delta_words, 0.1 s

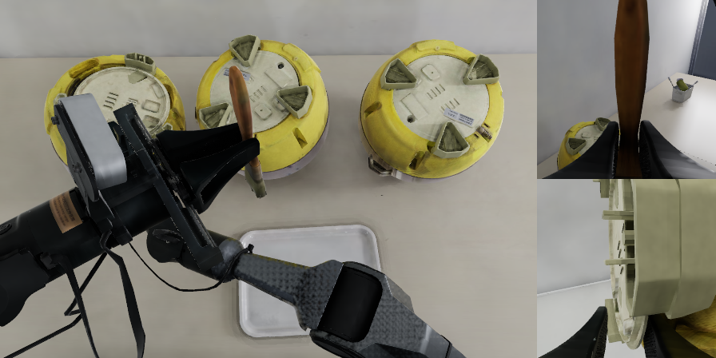R -269 635 387, -55 11 83, -11 97 -20, 25. L -39 349 203, 85 3 52, 52 -4 -85, 14. Camera 863, -3 90 44, 100 4 0

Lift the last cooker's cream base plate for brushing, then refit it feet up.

R right 0 tipaway 0 close 25 L right 0 tipaway 0 close 14
